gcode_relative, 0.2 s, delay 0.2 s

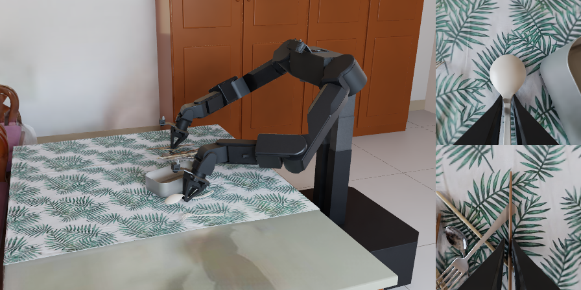R 504 -355 13, 40 -6 -91, -13 -99 0, 12. L 605 182 16, 50 5 -86, 4 -100 -3, 17. Camera 1042 1681 782, -33 -88 -34, -94 35 0

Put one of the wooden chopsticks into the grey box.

T1 G91 G1 X-0.1 Y0.3 Z0.3 A0.0 B0.0 C0.2 S0.0
T2 G91 G1 X0.3 Y0.2 Z-0.2 A0.0 B0.1 C0.1 S40.9
